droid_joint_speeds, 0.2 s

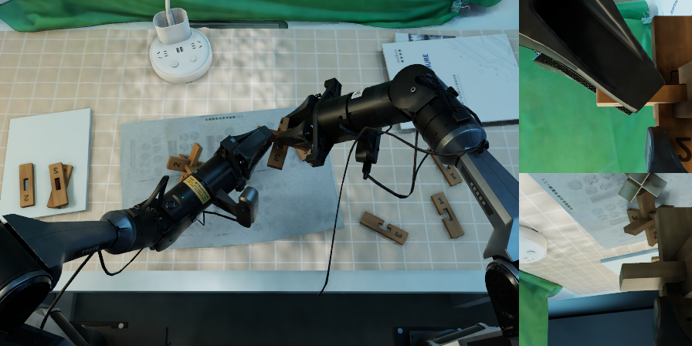R joints 19 94 -73 50 58 102, 320 -40 210, 13 72 -69, -97 24 7, 25. L joints -44 95 -32 5 -55 89, 317 0 185, 70 -71 -7, -5 4 -100, 24. Camera -21 -4 855, 38 1 -92, 2 -100 0

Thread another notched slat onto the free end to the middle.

[0.00, 0.01, -0.01, -0.04, 0.00, 0.03, 0.37, 0.02, 0.01, 0.00, 0.01, -0.02, -0.01, 1.00]
